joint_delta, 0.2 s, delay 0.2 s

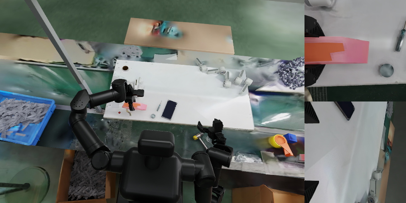R joints 27 -11 -35 -156 -4 68 42, 382 -353 123, 81 18 -56, 25 -97 5, 108. L joints 79 134 68 -100 32 47 -57, 474 189 48, 0 -11 -99, -100 1 0, 49. Camera -113 2 1251, 47 3 -88, 9 -100 1

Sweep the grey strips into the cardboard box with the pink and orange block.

L507501500503497495509527
